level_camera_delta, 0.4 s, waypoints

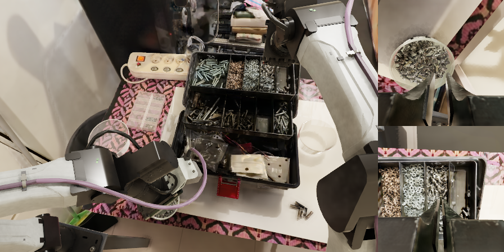R 170 463 419, 13 76 63, 98 1 -21, 4. L -132 578 83, 36 93 -4, 43 -20 -88, 16. Camera 646, -10 88 46, 99 11 0

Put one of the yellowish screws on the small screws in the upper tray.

R497529504494500499496 L505504502501500498499
